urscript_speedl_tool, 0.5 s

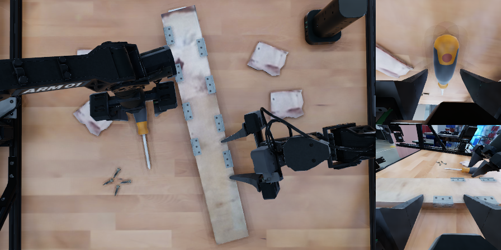R 96 700 -63, -87 46 -18, -24 -7 97, 80. L -115 734 37, 7 92 -38, 99 -1 16, 66. Camera 750, 0 100 2, 100 0 0

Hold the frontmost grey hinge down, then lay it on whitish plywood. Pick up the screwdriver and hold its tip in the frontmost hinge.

speedl(in_tool([-0.002, -0.001, 0.000, 0.01, -0.01, 0.01]), a=5) # right
rq_move(128) # right
speedl(in_tool([0.000, -0.002, -0.001, -0.02, 0.00, -0.01]), a=5) # left
rq_move(174) # left
